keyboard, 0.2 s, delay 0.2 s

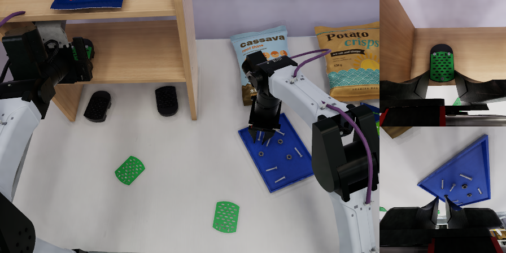R 130 817 380, 0 100 -3, 97 -1 -25, 18. L -334 613 507, 4 50 87, 100 0 -4, 65. Camera 852, -7 88 46, 100 8 0

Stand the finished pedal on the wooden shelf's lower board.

R> d2 f7 w12 L> x36
